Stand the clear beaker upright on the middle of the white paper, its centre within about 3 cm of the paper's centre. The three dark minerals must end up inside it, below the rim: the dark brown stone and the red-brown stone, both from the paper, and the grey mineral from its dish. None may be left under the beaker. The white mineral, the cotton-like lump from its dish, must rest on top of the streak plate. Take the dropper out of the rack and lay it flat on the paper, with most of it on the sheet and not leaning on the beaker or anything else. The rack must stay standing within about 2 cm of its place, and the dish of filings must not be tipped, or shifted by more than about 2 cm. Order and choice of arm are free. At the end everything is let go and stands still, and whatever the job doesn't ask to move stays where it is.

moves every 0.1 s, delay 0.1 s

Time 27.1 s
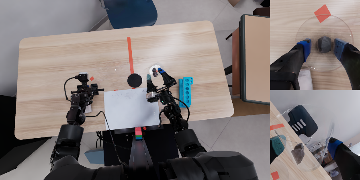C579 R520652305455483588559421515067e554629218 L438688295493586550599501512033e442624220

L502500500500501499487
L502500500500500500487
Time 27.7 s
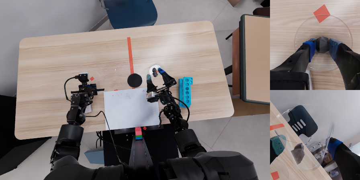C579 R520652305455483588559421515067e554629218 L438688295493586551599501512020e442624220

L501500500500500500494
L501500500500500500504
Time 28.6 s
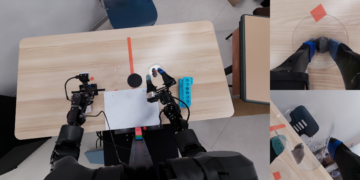C579 R520652305454484587560422518067e554629218 L440685295494586550599501511020e441624219

R501499500497497504500 L517456499502503496500
L538459499503506492500
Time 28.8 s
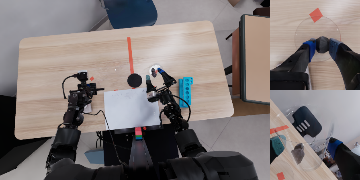C579 R520652305453486587562425521067e555629218 L442678294496587550599499510020e439623217

L552463499503507489500
L559466498503508487500
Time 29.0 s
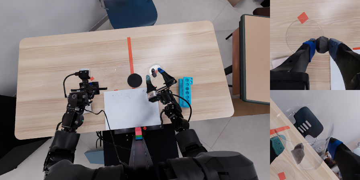C579 R520652305452486587563425522067e555629218 L450670294503586551600493506020e439622215

L561467498503509487500
L561468496502509487500
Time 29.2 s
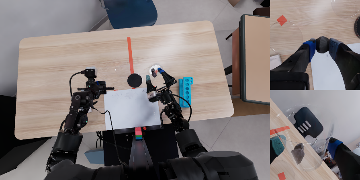C579 R520652305452486587563425522067e555629218 L462663294513584553599484501020e441623215

L561467497502509487500
L560465499504508487500
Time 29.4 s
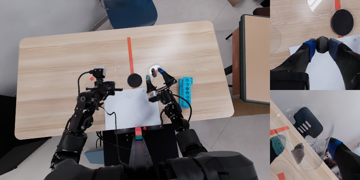C579 R520652305452486587563425522067e555629218 L474658293524582552597475495020e443625217

L560466498503508487500e525509513
L560468498503509488500
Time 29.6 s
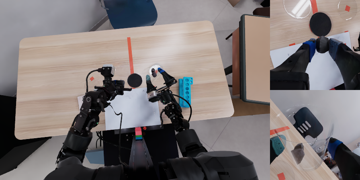C579 R520652305452485587563425522067e555629218 L487651292535578552593466489020e447626219

L559468500503509488500
L552486507502506491500
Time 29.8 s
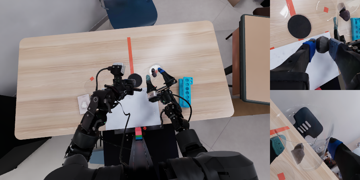C579 R520652305452485587563425522067e555629218 L499645292545574550589458482020e453628222

L546502516502504494500
L530518518
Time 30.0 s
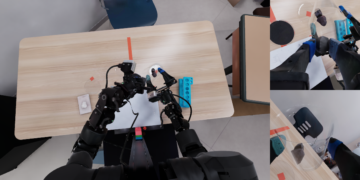C579 R520652305452485587563425522067e555629218 L510642294552569550585452478020e459629226

L519522518
L510520514
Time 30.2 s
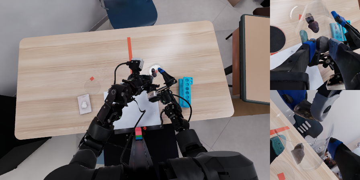C579 R520652305452485587563425522067e555629218 L516645297554568549584451476020e463629228

L508515510e499496512
L504507506500500501514e495496510
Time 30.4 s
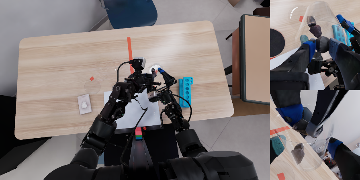C579 R520652305452485587563426522067e555629218 L518648300554569549584451477020e464628230

L499504503500500501507
L498502502
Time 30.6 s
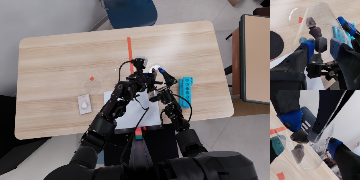C579 R520652305453485587564426522067e555629218 L519649301553569549584452477027e464628232

hold
L499502501
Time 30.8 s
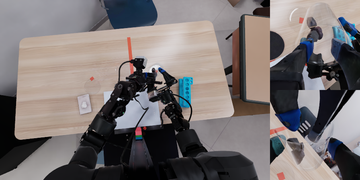C579 R520652305453485587563426522067e555629218 L519650301553569549584452477028e464628232

hold
hold
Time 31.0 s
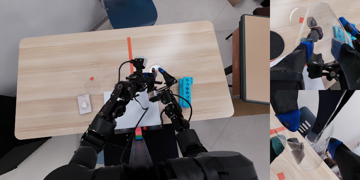C579 R520652305453486587563426522067e555629218 L519650301553569549584452477027e464628232

hold
hold
